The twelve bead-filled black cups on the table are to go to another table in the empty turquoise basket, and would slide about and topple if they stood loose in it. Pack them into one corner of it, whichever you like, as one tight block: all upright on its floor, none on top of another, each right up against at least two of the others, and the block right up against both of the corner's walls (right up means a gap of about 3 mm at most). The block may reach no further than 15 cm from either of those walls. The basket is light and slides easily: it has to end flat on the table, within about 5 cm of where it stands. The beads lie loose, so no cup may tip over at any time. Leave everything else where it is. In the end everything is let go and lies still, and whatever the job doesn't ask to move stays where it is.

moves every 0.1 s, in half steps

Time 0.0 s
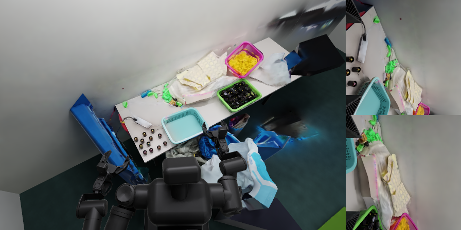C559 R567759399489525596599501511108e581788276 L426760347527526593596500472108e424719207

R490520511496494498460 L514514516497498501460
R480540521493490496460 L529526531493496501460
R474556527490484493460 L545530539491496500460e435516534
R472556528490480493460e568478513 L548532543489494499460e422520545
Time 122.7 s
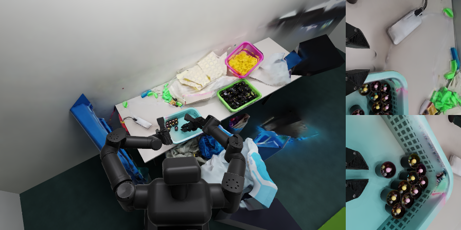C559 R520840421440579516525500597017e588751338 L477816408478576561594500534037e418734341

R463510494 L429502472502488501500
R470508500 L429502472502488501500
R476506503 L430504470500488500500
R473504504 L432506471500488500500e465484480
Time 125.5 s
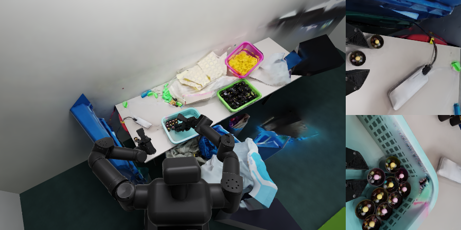C559 R507841422440578515525500597017e577752340 L441828395465574557585500552037e403734330

R498500499 L500518500
R496500498 L498534499
R493500496 L499540497
R493500496 L499538497
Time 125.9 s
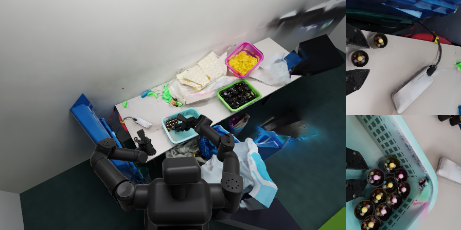C559 R507841422440579515525500597017e577752340 L441834395465574557585500552037e405737331

R493500496 L499532497
R493500496 L499528497
R493500496 L498522499
R493500496 L500518500
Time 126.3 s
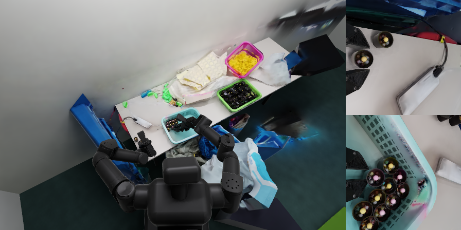C559 R506841422440579515525500597017e577752340 L441840395465574557585500552037e406740331

R493500496 L500510500500500500481
R493500496 L502502501500500500481
R495500497 L502500501500500500486
R496500498 L502500501500500500493
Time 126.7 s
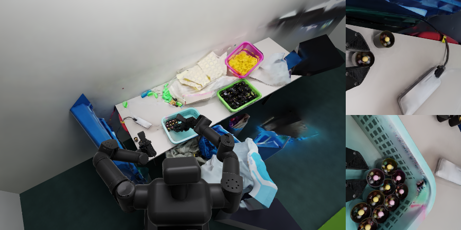C559 R505841422440579515525500597017e577752340 L441840395465574557585500552026e407741331

R496500498 L500498500500500500493
L500498500500500500493
L500472500
L500446500
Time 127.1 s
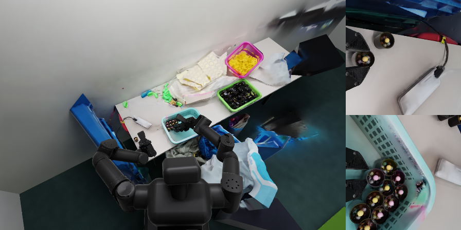C559 R505841422440579515525500597017e577752340 L441837394465575557585501552026e406739331

R512492499 L505428507
R527482500 L511424508
R534480504 L511434510
R540478510503502499500 L522438514503506499490
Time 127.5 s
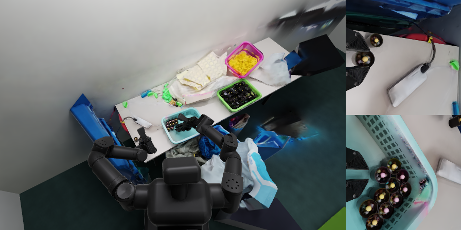C559 R509838421440578515525500597017e582751340 L443824395465574557586500551026e403732331

R546478511 L532438517501510498490
R541484512 L528452515501508498490e504462513
R543484513500504500500 L533462519503508499490e514468521
R551484515500504500500 L548466521502512501490
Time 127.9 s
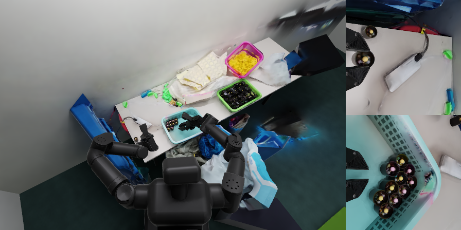C559 R517836423440578516527500596017e587749339 L449816398469575559589500546026e404726334

R566484521500506500500 L561470525502514501490
R565484523500506500500 L564478529500514500490
R566484521501506498500 L566488530500514500490
R566482521503506499500 L566490533503516499490
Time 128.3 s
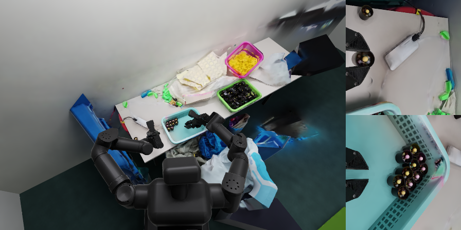C559 R530833426441579519530500595017e592748338 L462813403475575562593500537026e410724339

R564482520 L568494529503518499490
R564482520500504500500 L564496529500516500490e542488527
R544490516 L564496529500516500490e542486527
R518494509 L565494532502518501490
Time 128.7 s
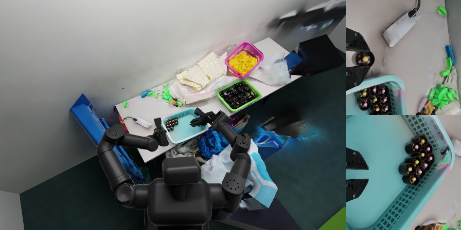C559 R539831429441579520533500595017e595746337 L476813408483575564597500525026e418722344

L564498529502518501490
L566494530503516499490
L564496529502516501490
L567496528500516500490
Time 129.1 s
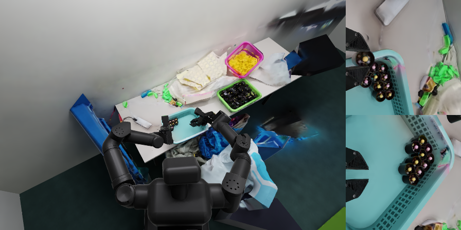C559 R539831429441579520533500595017e595746337 L489813413491575566599500513026e426722347

L567496528500516500490
L565494532503516499490
L564500529503514499490
L562506528500514500490
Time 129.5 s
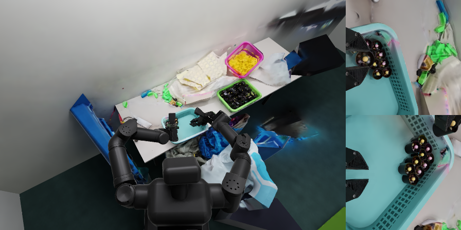C559 R539830429441579520532500595017e595746337 L502813419499574567600500502026e434722350

L563518526500514500490
L559522526502512501490e543532504
L534518513500506500490e522530500
L525524509498504499490
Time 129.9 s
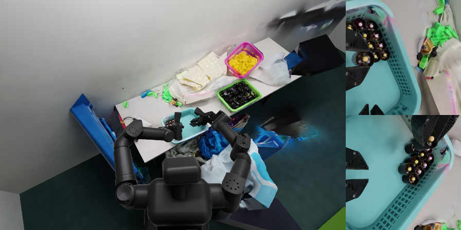C559 R539830429442579520532500595017e595746337 L512817423504574567600500495026e442727351

L523530512
L527534509500506500490
L512522504e507528495
L504520502e501530494
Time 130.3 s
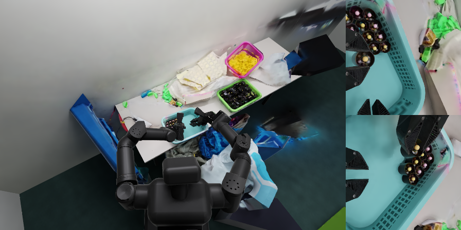C559 R539830429442579520532500595017e595746337 L516822424506574567600500492026e446731350

L501522503
L502522501
L504516500
L504514502
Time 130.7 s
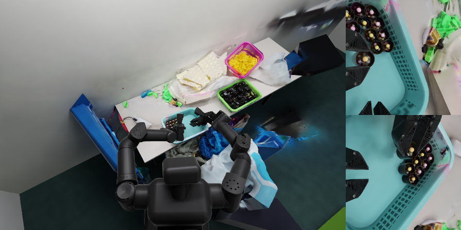C559 R539830429442579520532500595017e595746337 L516826424506574566600499493026e446734350

L503514504e501524494
L502514501e497526492
L500516500
L499510502
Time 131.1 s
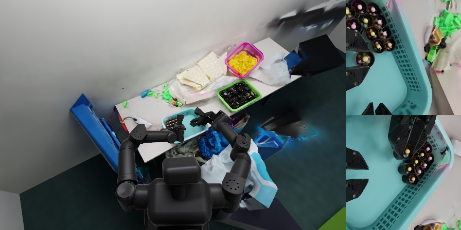C559 R539830429442579520532500595017e595746337 L517828425505574567600499493026e447738349

hold
hold
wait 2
L502518501
L501538498
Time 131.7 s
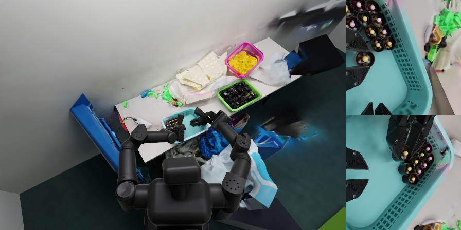C559 R539830429442579520532500595017e595746337 L517830425506574567600499492026e448739348

L498546495
L497542496
L498528499
L498522499e499528488
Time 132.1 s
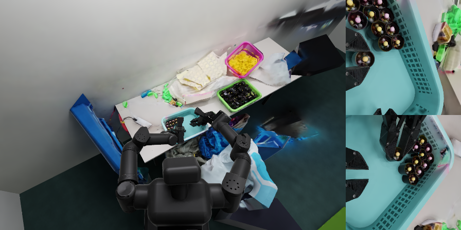C559 R539830429442579520532500595017e595746337 L518837425506574567600500492026e450744347

L498512499502502501514e497524489
L495510497498498499512
L494500499499498502510
L497494496
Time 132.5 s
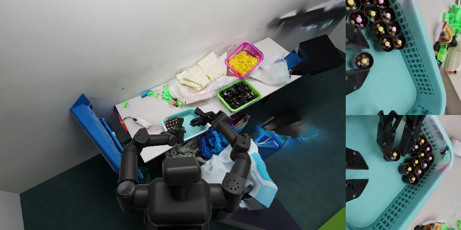C559 R539830429442579520532500595017e595746337 L517838424505574567600500492037e449746346

L500470491
L498446490e464484504
L496428498e459480505
L498424499499496497500
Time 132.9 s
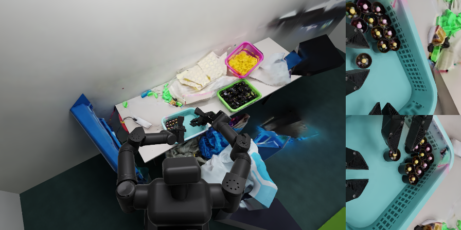C559 R539830429442579520532500595017e595746337 L517828422504575567600501493037e444743346

L498434499
L479446496503494499500
L455456490503490499500
L441468487501486498500
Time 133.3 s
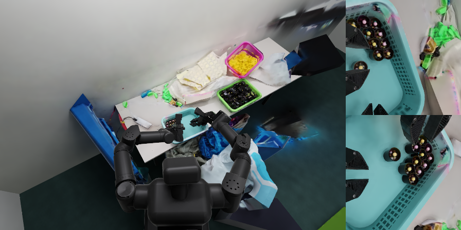C559 R539830429442579520532500595017e595746337 L511818421501574567600500498037e437739347

L435476486500486500500
L432486483502486501500
L432490483502484501500
L431498480500482500500
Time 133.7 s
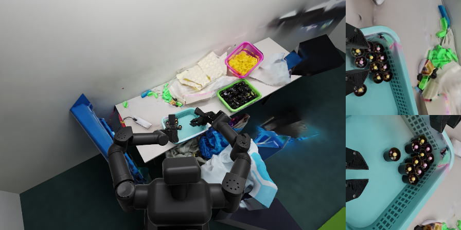C559 R539830429442579520532500595017e595746337 L498815418493573568600500510037e428738344

L431502480500482500500
R486514488 L430502479502480501500
R469528477 L431504477502480501500
R457538466 L431506477500480500500
